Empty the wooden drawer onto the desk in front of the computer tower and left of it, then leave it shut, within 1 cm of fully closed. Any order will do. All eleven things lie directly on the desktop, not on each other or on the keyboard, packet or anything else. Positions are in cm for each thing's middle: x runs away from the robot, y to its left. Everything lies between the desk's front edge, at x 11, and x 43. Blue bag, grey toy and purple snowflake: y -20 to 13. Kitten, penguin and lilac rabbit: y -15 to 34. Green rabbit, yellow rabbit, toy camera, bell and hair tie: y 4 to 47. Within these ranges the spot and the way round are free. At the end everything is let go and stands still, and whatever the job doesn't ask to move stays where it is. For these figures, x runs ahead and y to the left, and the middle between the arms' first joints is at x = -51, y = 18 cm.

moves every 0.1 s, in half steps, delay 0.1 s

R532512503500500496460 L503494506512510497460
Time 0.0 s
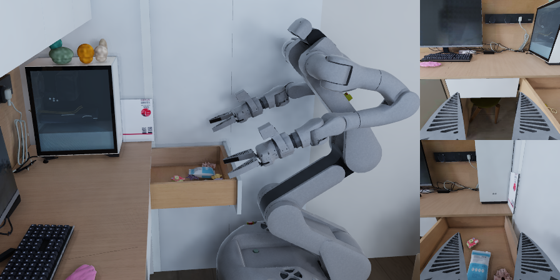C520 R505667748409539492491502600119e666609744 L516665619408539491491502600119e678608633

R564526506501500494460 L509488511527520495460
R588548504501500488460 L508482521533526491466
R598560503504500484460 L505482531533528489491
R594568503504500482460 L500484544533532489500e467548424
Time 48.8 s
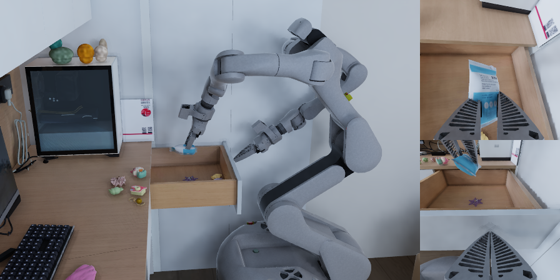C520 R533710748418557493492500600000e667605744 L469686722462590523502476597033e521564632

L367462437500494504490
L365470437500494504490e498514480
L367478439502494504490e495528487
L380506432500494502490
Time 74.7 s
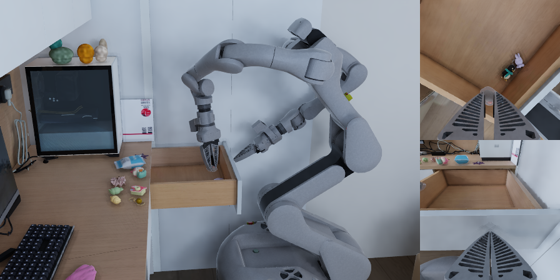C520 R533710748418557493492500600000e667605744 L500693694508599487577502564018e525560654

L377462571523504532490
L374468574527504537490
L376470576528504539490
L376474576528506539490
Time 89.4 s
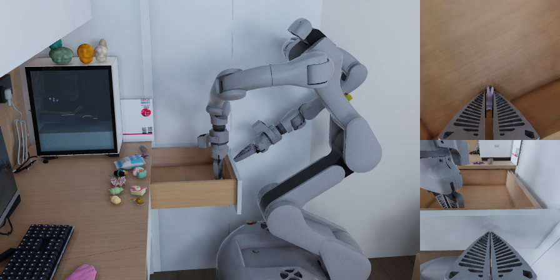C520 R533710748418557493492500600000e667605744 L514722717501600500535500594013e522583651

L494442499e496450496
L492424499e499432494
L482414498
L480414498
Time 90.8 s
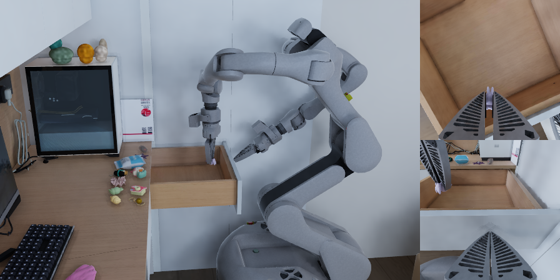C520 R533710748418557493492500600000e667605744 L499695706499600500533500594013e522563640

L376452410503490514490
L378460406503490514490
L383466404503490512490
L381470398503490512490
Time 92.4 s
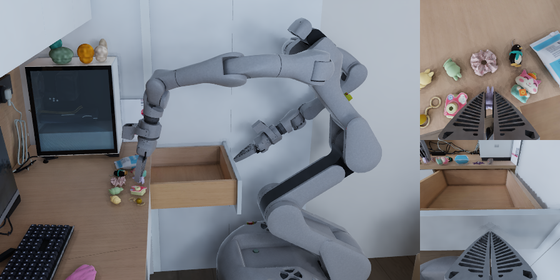C520 R533710748418557493492500600000e667605744 L433690650476597504516500599029e521567628

L504506500e501506490
L504506496
L500504496
L498504496
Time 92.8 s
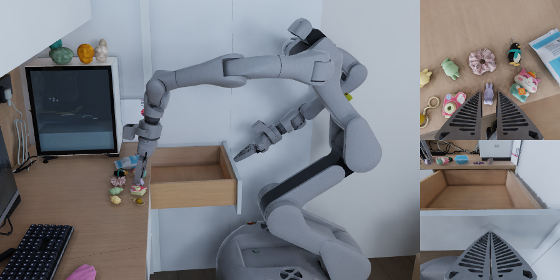C520 R533710748418557493492500600000e667605744 L434690650476597504517500598032e521568628

L498502496
L500502500
hold
hold
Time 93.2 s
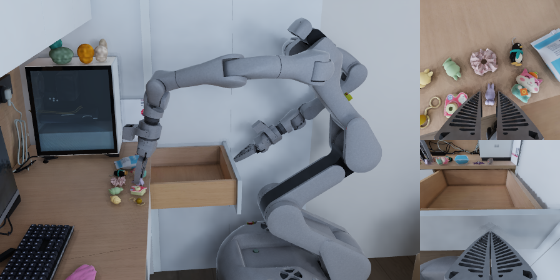C520 R533710748418557493492500600000e667606744 L434691650476597504517501598032e521566627

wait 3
R492500499 L506466499
R484500498 L512432497
R480500498 L522396498502498498500
R480498498 L530382497
R480498498 L548404503500500498500
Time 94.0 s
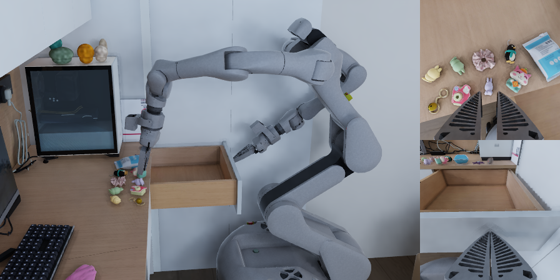C520 R530710747419558493492500600000e666608744 L439675650478598504517500599032e524558621

R478498498 L564432506498500498500
R472498497 L554464505
R468498497 L538484504500500500500
R460498496 L518494502
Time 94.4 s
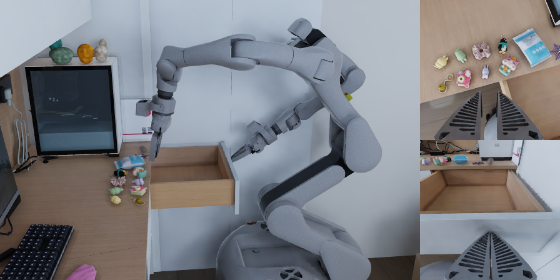C520 R526710747419558493492500600000e665612744 L451668651480598503518501598032e529550613

R454498496 L504494502
R444496495 L498494500
R438496494 L498496500
R430496493 L498496500
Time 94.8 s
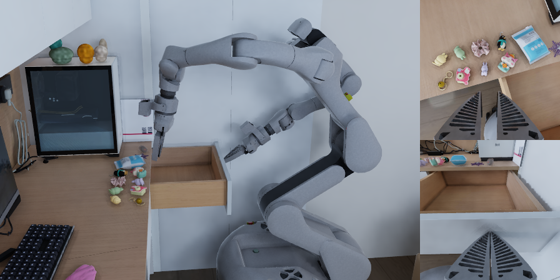C520 R516710746419558493492500600000e660620744 L452667651480598503518501598032e529549611

R424496493 L498496500
R422494493
R422494493 Le501488508
R424494493 Le501488510
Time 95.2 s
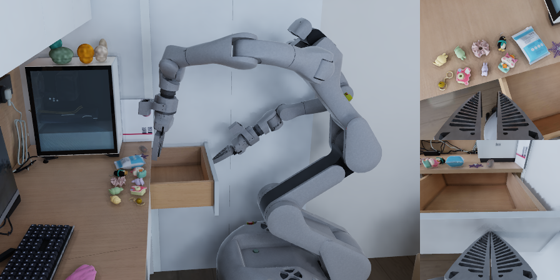C520 R503711745419558493492500600000e651632744 L452668650481598502517501599032e530548612

R422492493 L497494506
R422492493
R422494493
R422494493
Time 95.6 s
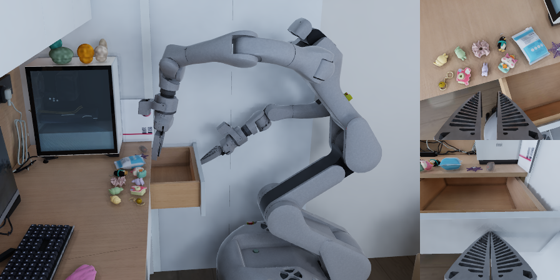C520 R489711743419558493492500600000e640643743 L451667651480598503517501598032e530547612

R422494493
R422494493
R422494493
R422494493
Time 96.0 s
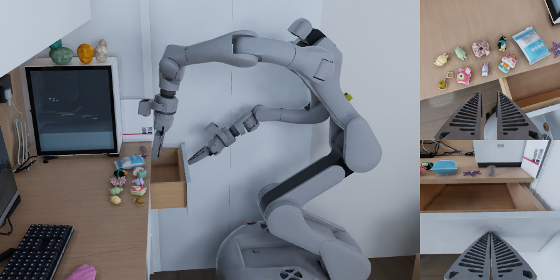C520 R474711742419558493492500600000e627651742 L451667651480598503517501599032e530547612

R422494493
R422494493
R424494493
R424494493
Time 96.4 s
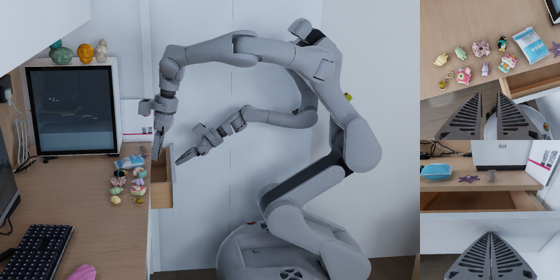C520 R462710741419558493492500600000e614656741 L451667651480598503517501599032e530547612

R424494493
R426494493
R430494493
R442494494
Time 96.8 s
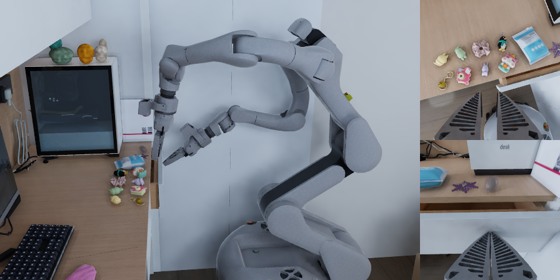C520 R447710739419558493492500600000e599659740 L451667651480598503517501599032e530547612

R450496495
R462496496
R472496497
R484496498
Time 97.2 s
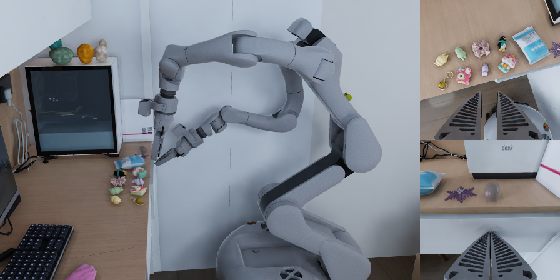C520 R439710739419558493492500600000e592660739 L451667651480598503517501599032e530547612

R492496501
hold
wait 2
R530494503
R564492506
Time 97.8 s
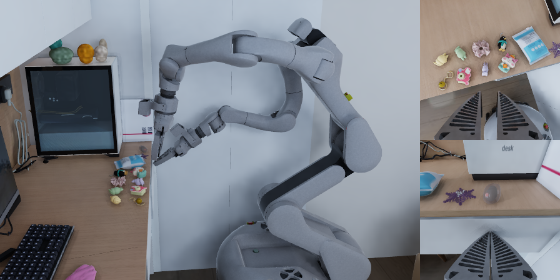C520 R440708739418557493492500600000e594659740 L451667651480598503517501599032e530547612

R592498509502498498540
R602502510502498496540
R586504508500500498540
R570506507500500498525
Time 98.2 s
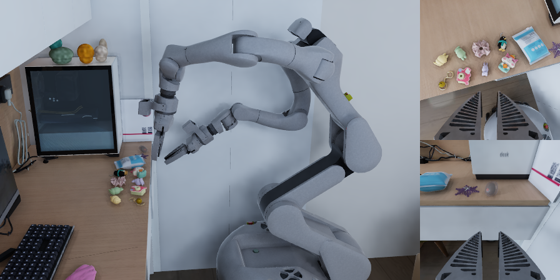C520 R456707740418557493491499600044e606658741 L451667651480598503517501599032e530547612

R538504504500500498515
R516502502500500498505
R504502500
R504504502
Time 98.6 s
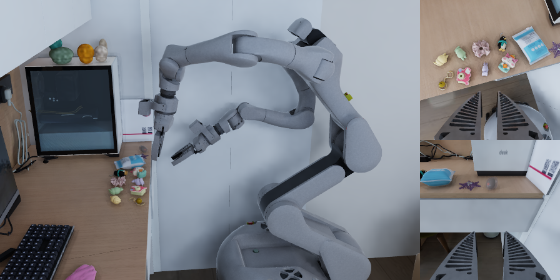C520 R460707741418557493491499600059e612657741 L451667651480598503517501599032e530547612

R504504502
R504504500
R504502500
hold
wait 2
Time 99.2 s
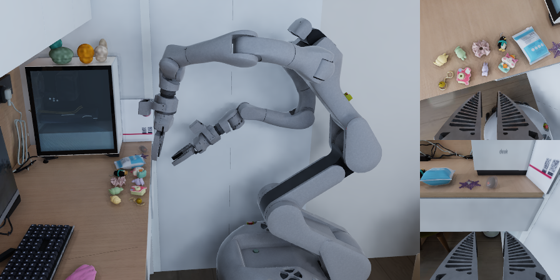C520 R461707741419558493491499600059e612657741 L451667651480598503517501599032e530547612

hold
hold
hold
hold
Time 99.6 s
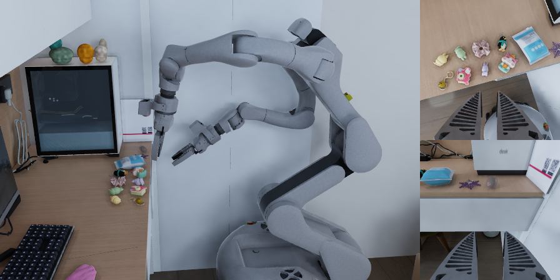C520 R461707741419558493491499600059e612657741 L451667651480598503517501599032e530547612

hold
hold
hold
hold
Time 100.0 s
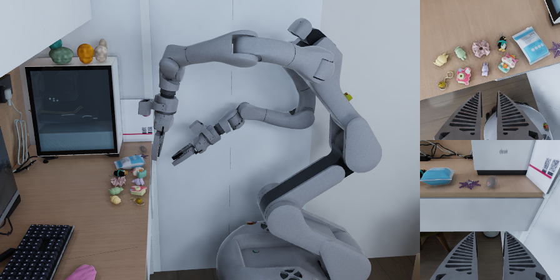C520 R461707741419558493491499600059e612657741 L451667651480598503517501599032e530547612

hold
hold
hold
hold
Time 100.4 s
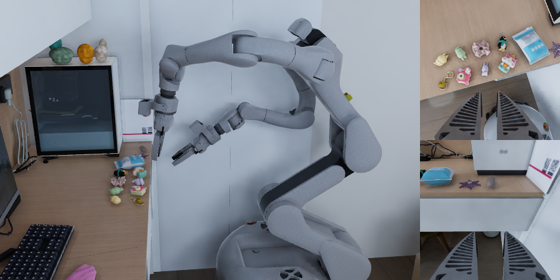C520 R461707741419558493491499600059e612657741 L451667651480598503517501599032e530547612

done
